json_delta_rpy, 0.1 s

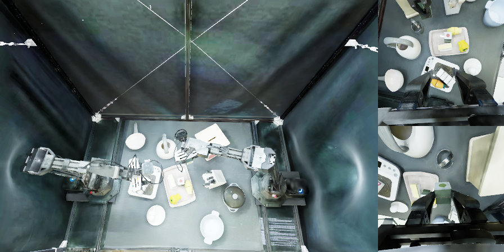R 122 -13 119, -1 0 -100, 41 -91 -1, 37. L 16 190 178, 13 -47 -87, -97 -24 -2, 50. Camera -219 -10 1237, 44 0 -90, 2 -100 1

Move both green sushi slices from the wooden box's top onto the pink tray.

{"right": {"position": {"x": -9.7, "y": 7.1, "z": -5.6}, "rotation": {"roll": 0.0, "pitch": 0.0, "yaw": -1.0}, "grip": 0.00}, "left": {"position": {"x": 0.1, "y": 3.5, "z": 1.6}, "grip": 0.84}}
